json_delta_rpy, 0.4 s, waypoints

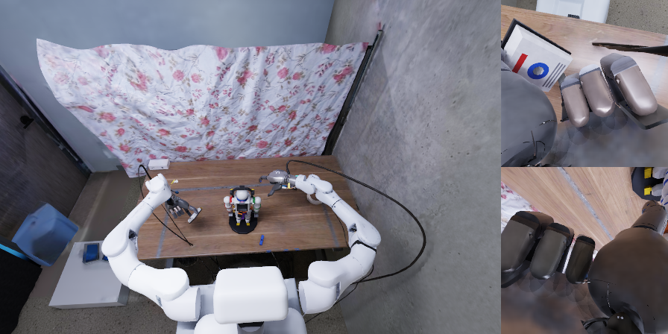R 609 -130 235, 6 34 -94, -90 -39 -20, 84, tips -56 -108 237, -60 -208 243, -20 -140 138, -1 -142 133, 16 -149 128. L 466 289 197, -67 -60 -44, 11 50 -86, 73, tips -94 122 213, -98 212 217, -43 152 124, -25 150 119, -8 162 111. Camera -118 13 1284, 65 -4 -76, -6 -100 1

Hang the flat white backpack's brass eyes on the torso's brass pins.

{"right": {"position": {"x": 0.0, "y": -0.1, "z": -0.2}, "grip": 0.91, "thumb": {"thumb_x": 0.2, "thumb_y": -0.7, "thumb_z": 0.2}, "index": {"index_x": 0.2, "index_y": 0.5, "index_z": 0.1}}, "left": {"position": {"x": -29.4, "y": -129.9, "z": 79.4}, "rotation": {"roll": -20.5, "pitch": 6.8, "yaw": -2.4}, "grip": 0.32, "thumb": {"thumb_x": -0.1, "thumb_y": -0.4, "thumb_z": -0.1}, "middle": {"middle_x": 0.1, "middle_y": -0.1, "middle_z": 0.2}}}
